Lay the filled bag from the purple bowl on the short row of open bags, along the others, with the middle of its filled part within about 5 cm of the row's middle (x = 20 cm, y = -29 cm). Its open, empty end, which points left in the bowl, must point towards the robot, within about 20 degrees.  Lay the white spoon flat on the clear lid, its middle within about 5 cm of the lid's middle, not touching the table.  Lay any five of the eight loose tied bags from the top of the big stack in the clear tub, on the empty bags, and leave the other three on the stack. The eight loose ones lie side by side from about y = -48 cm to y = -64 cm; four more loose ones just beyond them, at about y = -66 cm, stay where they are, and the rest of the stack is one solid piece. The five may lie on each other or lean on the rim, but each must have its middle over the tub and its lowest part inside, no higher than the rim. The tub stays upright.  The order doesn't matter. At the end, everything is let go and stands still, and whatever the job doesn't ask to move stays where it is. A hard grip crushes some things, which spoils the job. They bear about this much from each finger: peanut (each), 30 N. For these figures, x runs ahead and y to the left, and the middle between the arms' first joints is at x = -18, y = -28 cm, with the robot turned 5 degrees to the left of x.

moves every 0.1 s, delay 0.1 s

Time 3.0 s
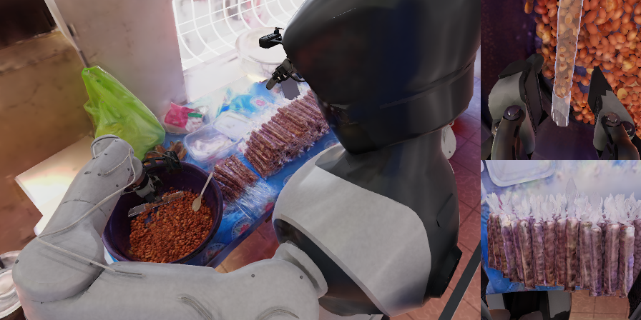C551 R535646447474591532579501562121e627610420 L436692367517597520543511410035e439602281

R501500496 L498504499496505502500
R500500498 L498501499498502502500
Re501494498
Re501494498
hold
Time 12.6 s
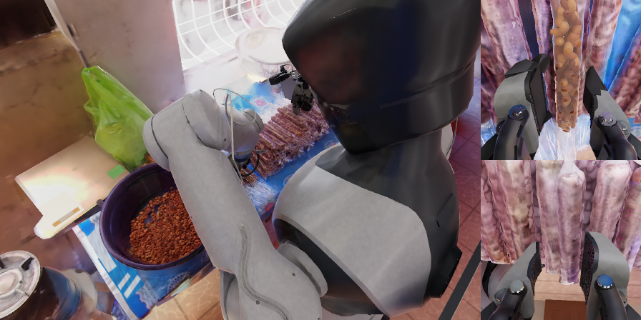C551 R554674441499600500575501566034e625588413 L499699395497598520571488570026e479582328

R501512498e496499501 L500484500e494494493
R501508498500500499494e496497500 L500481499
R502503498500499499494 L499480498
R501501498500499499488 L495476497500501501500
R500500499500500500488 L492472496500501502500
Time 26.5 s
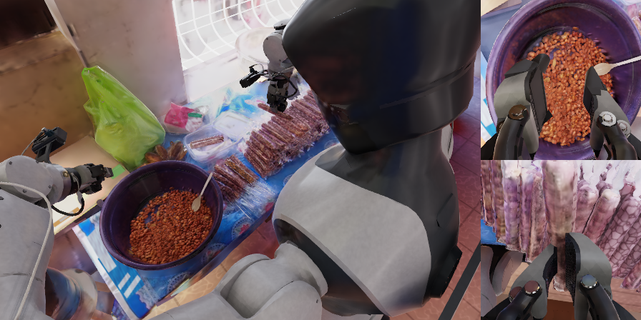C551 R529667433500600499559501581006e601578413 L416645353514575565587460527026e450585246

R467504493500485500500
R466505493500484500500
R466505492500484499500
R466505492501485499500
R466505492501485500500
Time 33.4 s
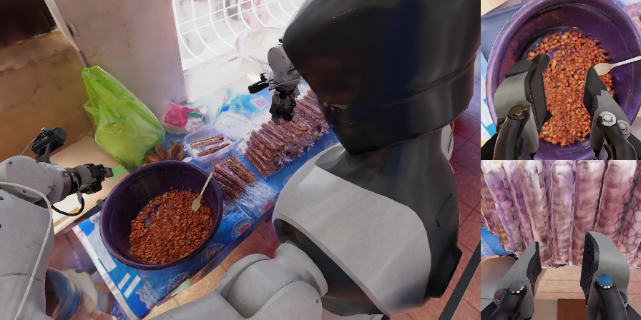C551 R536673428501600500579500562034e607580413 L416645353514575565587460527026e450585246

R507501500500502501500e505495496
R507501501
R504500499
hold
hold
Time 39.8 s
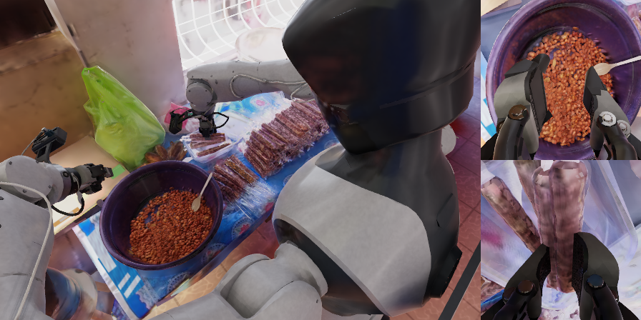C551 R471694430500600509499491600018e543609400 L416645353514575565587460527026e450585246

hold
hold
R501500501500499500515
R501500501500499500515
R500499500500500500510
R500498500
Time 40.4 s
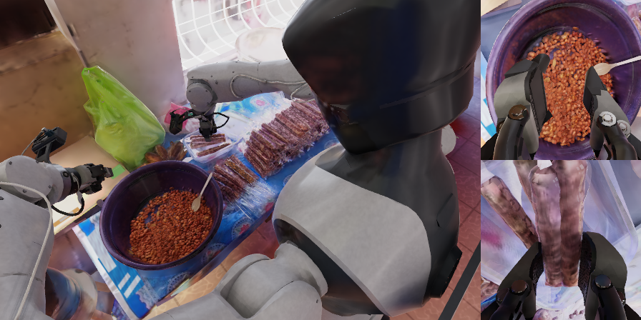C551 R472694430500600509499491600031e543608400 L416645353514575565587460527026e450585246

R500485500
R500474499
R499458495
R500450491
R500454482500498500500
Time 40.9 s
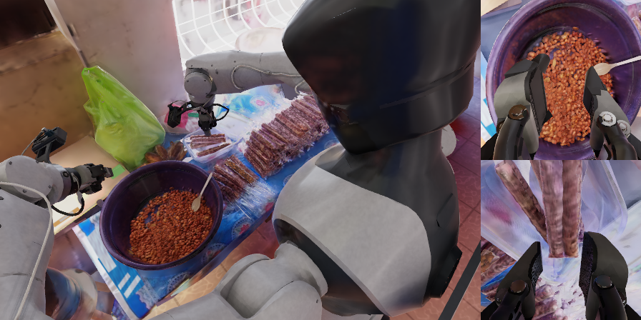C551 R472679428501600509499491600032e545601399 L416645353514575565587460527026e450585246

R502464473500495499500
R503478469500488497500
R502487472500483496500
R503494469500482495500
R504497466501482495500
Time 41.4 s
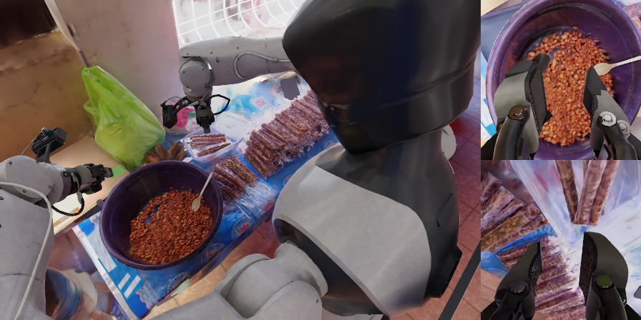C551 R473669414505600509477493597032e546591395 L416645353514575565587460527026e450585246

R504498465501482495500
R503499465500483495500
R504499465500484495495e496488482
R504500465501483496495e496488481
R504499467502483496500
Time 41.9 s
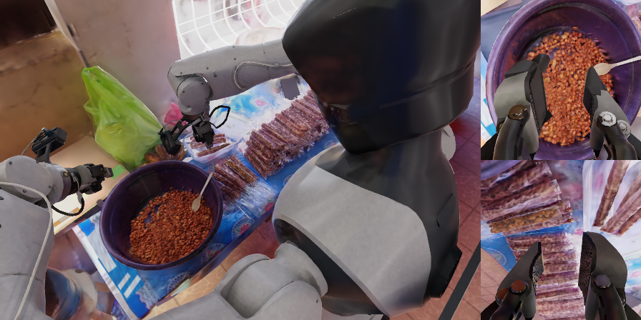C551 R475668396510599512448495585028e545586389 L416645353514575565587460527026e450585246

R504499466500483495500
R504500468500485495500
R503501473501487496500
R502501478501489497500
R501501488500494499500
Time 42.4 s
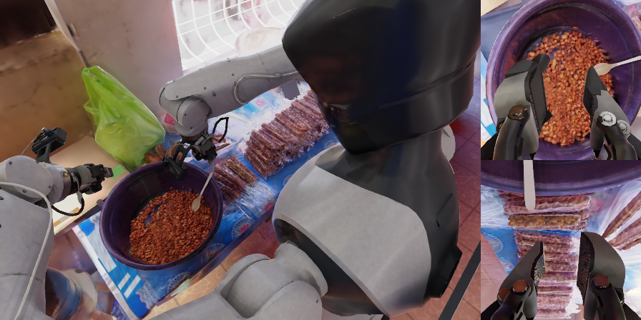C551 R477668381514598515428499570027e543584383 L416645353514575565587460527026e450585246

R501503491
R502504490500499499500
R502504489
R501504491e498497492
R501504492500499500500e499497493
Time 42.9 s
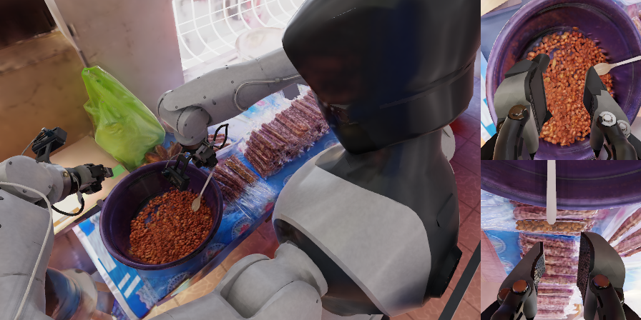C551 R477670377514598515427500569027e542584380 L416645353514575565587460527026e450585246

R501503495
R501503494
R501503493500499500500
R501502495
R501500498
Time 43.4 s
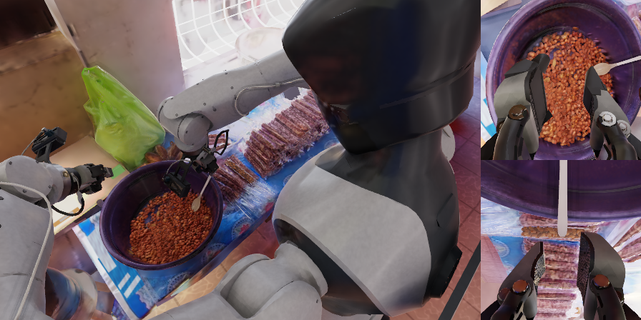C551 R477672374514598516426500568027e541584379 L416645353514575565587460527026e450585246

hold
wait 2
R500508502
R500517505
R503517504
R503512502
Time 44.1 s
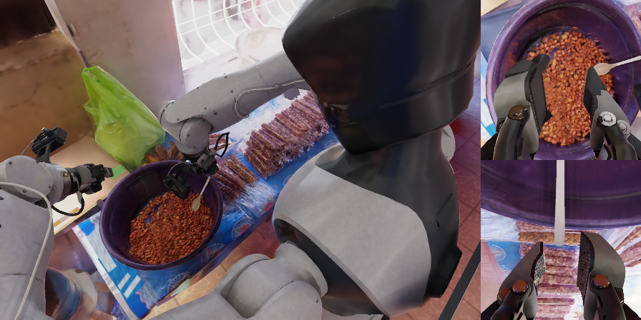C551 R477676375514598516426499567027e541585379 L416645353514575565587460527026e450585246

R502509501
R502510501
R502506501500500499494e499507507
R502503500500500499494e500506507
R500501498499500500488
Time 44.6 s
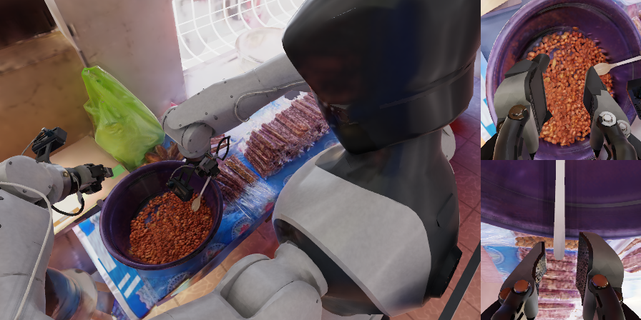C551 R478679376514598516426500567022e540587381 L416645353514575565587460527026e450585246

R500500500499500500488
R501500500500500500490
R501501500500500500493
R500490499500500500495
R500478500500500500495
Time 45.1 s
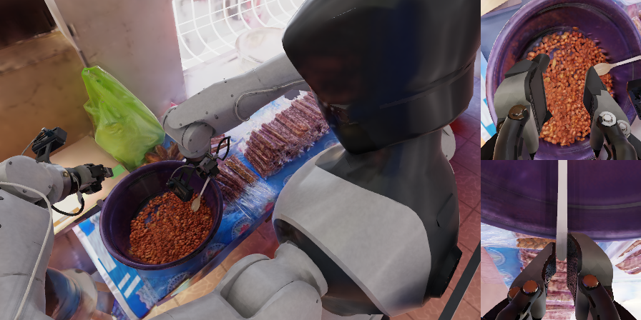C551 R479678376515598516426500567008e541586381 L416645353514575565587460527026e450585246

R498472501500500501495
R498472501500500501495
R498483501500500500504
R498493501
hold
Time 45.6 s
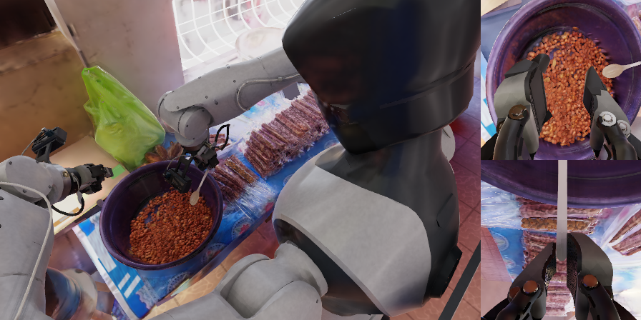C551 R478668376515598516426500567008e544582382 L416645353514575565587460527026e450585246

hold
hold
R502492505494502506500
R504484510488503512500
R506480519486505513500
R507482518486505513500
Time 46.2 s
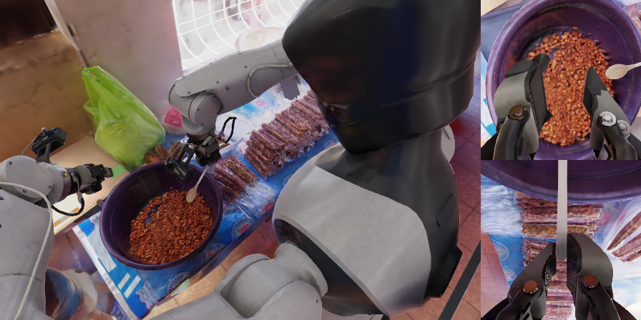C551 R479664379502600502428500570008e552579390 L416645353514575565587460527026e450585246

R509487525489505512500
R513490532491506510500
R515498535494507507500
R514503535496508505500
R514507533497507504500
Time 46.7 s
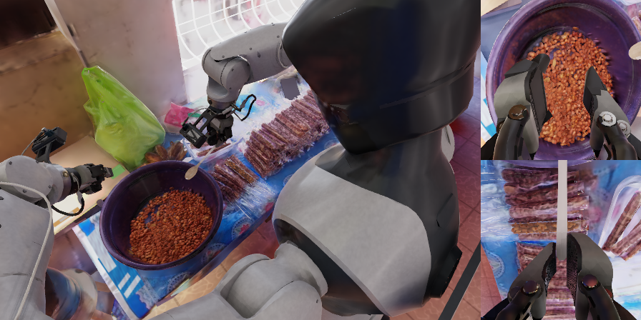C551 R484661393485598488436499577008e570577404 L416645353514575565587460527026e450585246

R514507534497507505500e527512523
R514508533497507505500e527515523
R514509532496507504500
R514509532496507504500
R514509533497507504500
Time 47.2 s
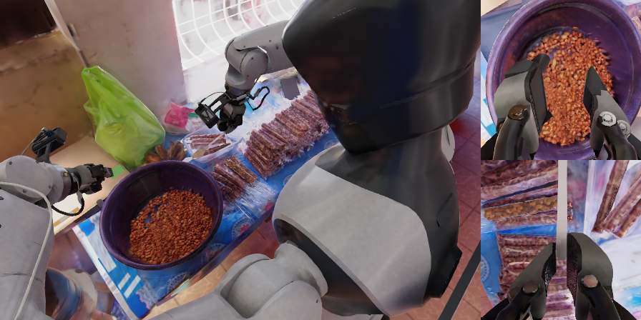C551 R491664410475596486445497584008e582583414 L416645353514575565587460527026e450585246

R514509533497507504500
R514509532497506504500
R514509533497507505500e524519514
R514508534497507505500e524520513
R513508533496507505500
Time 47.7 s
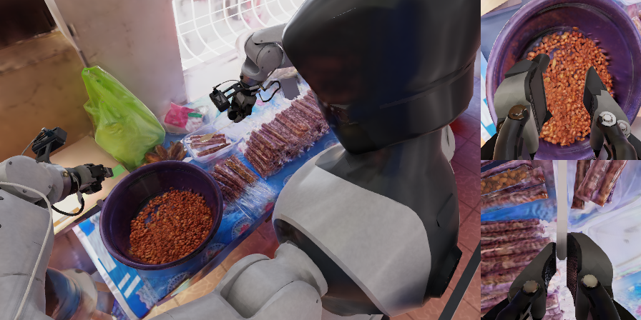C551 R498668426466593486455497589008e594589419 L416645353514575565587460527026e450585246

R513508533496507505500
R514509534497507504500
R514509535497507504500
R513510534497508504500
R514512534497508504500
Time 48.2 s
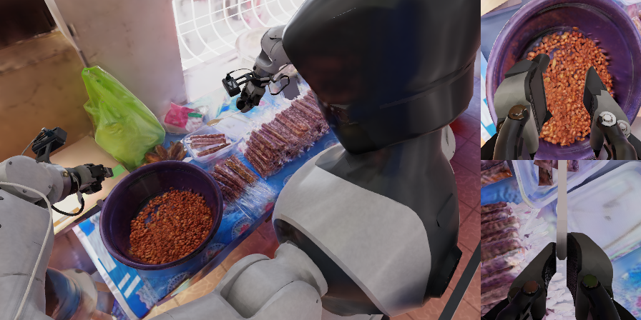C551 R503671441457589485464498593008e601596422 L416645353514575565587460527026e450585246

R514515531496508505500e515522506
R513518531496508505500e514524506
R512523527497506503500
R511526525499505501500
R508530518500504500500
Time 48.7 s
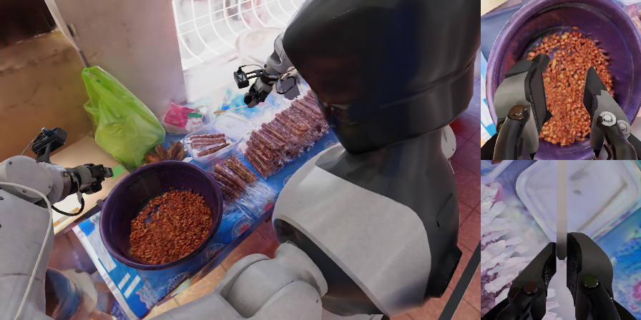C551 R510681458449585487476501597008e606605425 L416645353514575565587460527026e450585246

R507532513500503499500
R505523507
R504518505500502500500
R502517505
R504518505
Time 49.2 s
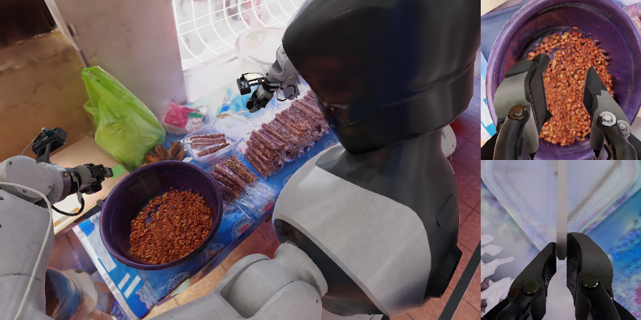C551 R511692462448585489480500598008e604610426 L416645353514575565587460527026e450585246

R503515504500501499500
R502512502
R501510501
R501509501
R501509501
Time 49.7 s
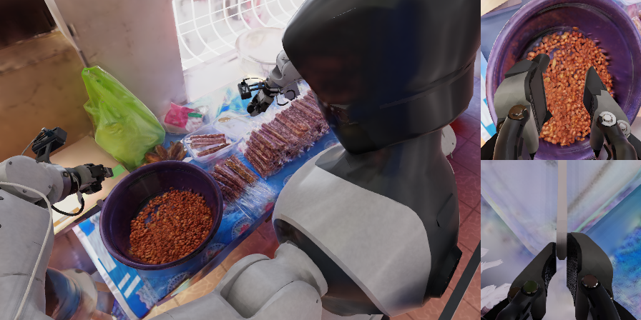C551 R512697463448585489481500598008e603613426 L416645353514575565587460527026e450585246

R501509501
R501509501
R501505501e501507501
R501502500e502505500
hold
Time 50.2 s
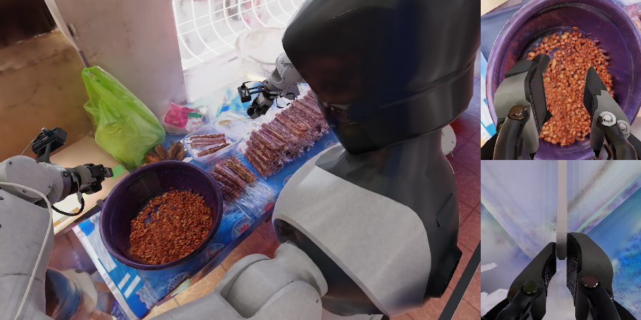C551 R512700463449585490481500598008e602614426 L416645353514575565587460527026e450585246

hold
hold
R500501500500501500514
R500500500500501500514
R500499499499500500510
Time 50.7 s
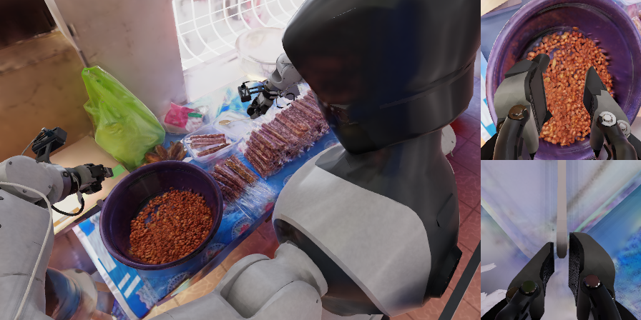C551 R512700463449585490481500598019e603614426 L416645353514575565587460527026e450585246

R500498500
R502487502
R504476502
R502461503501506501500
R500453502501510501500
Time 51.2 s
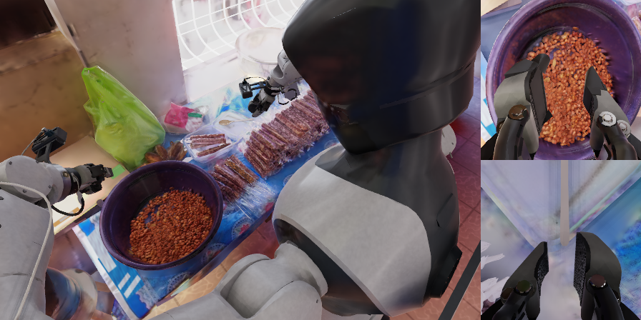C551 R514692463449586491485501599021e606612426 L416645353514575565587460527026e450585246

R498448501501511501500
R498448501501511501500
R498467500500506502500e511496497
R499487500e506503500
hold
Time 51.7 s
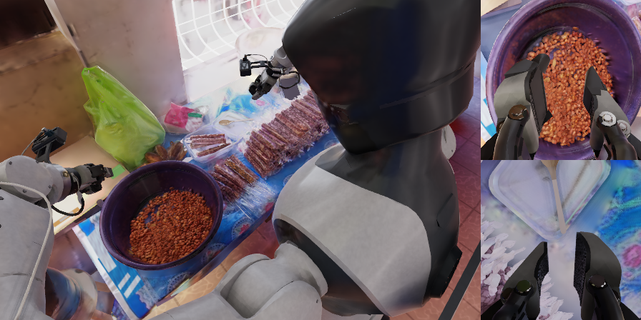C551 R513674464447585499499501600021e613606424 L416645353514575565587460527026e450585246

hold
hold
hold
hold
hold
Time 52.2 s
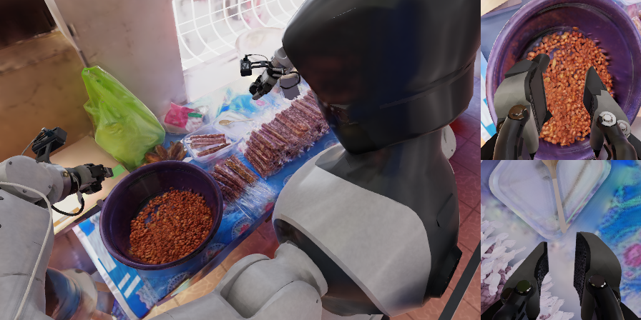C551 R514674464447585498499501600021e613607424 L416645353514575565587460527026e450585246

hold
hold
hold
hold
hold
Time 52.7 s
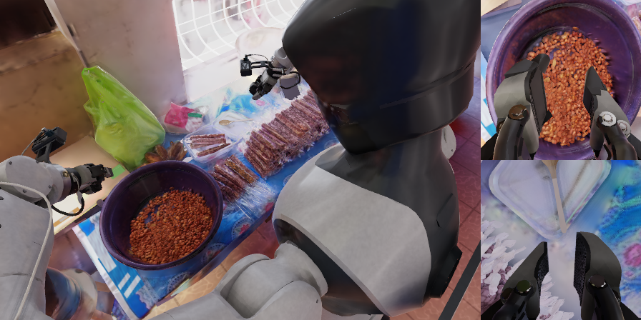C551 R514674464447585498499501600021e613607424 L416645353514575565587460527026e450585246

hold
hold
hold
hold
hold
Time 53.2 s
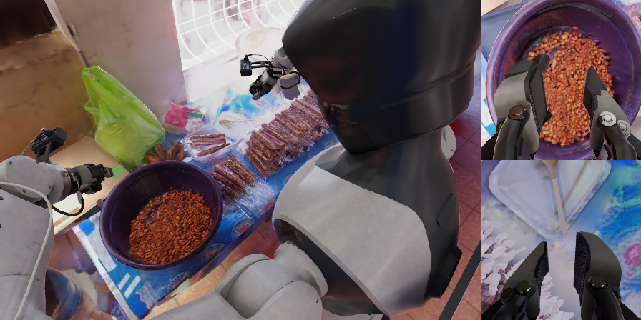C551 R514674464447585498499501600021e613607424 L416645353514575565587460527026e450585246

done
